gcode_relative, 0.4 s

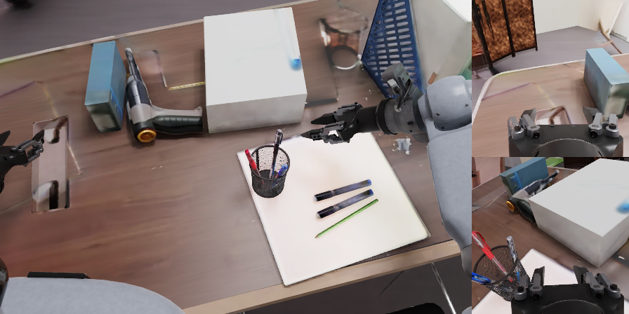R 529 -321 107, 30 70 -64, 83 -52 -18, 47. L 502 294 125, 88 4 -47, 5 -100 0, 75. Camera -2 -199 861, 52 4 -85, 3 -100 -3

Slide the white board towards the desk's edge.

T1 G91 G1 X29.4 Y4.7 Z-62.1 A-13.2 B9.7 C5.3 S44.8
T2 G91 G1 X0.0 Y0.0 Z0.0 A0.0 B0.0 C0.0 S75.0
